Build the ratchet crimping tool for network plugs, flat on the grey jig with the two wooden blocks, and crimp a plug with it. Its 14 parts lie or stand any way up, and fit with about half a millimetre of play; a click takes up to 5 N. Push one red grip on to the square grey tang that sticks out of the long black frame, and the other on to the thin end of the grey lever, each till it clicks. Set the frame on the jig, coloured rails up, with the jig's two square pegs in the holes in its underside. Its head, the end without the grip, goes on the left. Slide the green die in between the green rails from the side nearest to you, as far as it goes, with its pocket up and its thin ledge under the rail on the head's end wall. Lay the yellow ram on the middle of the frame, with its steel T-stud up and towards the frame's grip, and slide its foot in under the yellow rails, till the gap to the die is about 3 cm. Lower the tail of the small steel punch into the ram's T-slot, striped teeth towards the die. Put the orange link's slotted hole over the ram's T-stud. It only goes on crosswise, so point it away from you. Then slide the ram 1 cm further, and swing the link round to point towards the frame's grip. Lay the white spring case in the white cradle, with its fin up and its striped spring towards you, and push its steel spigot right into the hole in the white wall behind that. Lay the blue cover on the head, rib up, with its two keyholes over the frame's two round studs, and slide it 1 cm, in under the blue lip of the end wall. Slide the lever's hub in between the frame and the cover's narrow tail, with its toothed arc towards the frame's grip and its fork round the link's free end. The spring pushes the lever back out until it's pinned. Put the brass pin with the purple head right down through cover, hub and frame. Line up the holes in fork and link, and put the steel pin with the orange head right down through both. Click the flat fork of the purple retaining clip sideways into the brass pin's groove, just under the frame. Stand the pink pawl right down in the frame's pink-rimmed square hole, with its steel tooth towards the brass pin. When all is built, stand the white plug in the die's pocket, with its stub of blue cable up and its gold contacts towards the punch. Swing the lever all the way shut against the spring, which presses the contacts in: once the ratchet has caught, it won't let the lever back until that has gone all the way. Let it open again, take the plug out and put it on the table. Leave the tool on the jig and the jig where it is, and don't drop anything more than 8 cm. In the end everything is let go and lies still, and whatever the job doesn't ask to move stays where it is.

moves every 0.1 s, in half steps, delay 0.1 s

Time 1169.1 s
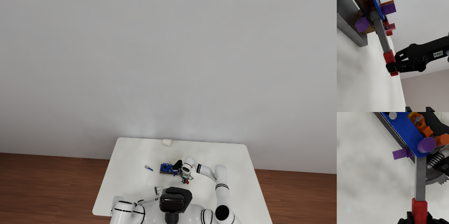C549 R536821331506600494570501571022e579725315 L529809305595521523525405480030e421754274

R500490500500500500507
R509480493
R507464495
R508454497
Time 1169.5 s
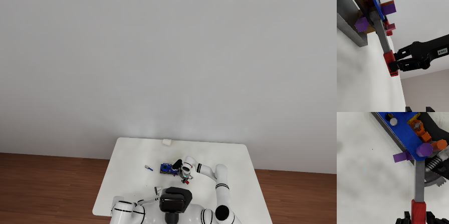C549 R535816331504600494571501571030e579724315 L529809305595521523525405480030e421754274

R508470497
R508490497
R507500495
R507500495
